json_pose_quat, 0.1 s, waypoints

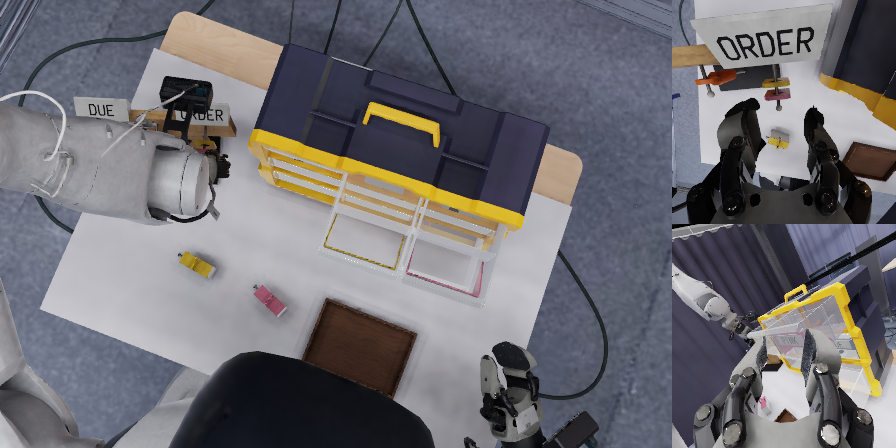R 272 -213 298, 72 59 36, 69 -55 -47, 37. L 395 281 194, 33 9 -94, 24 -97 -1, 44. Camera 204 -8 1376, 14 5 -99, 36 -93 0
{"right": {"position": [0.272, -0.213, 0.298], "rotation": [0.471, -0.566, -0.043, -0.675], "gripper": 0.037}, "left": {"position": [0.395, 0.281, 0.194], "rotation": [0.023, -0.978, -0.118, -0.170], "gripper": 0.044}}

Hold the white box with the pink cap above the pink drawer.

{"right": {"position": [0.273, -0.213, 0.299], "rotation": [0.474, -0.567, -0.041, -0.672]}, "left": {"position": [0.350, 0.248, 0.184], "rotation": [0.004, -0.976, -0.056, -0.209], "gripper": 0.045}}
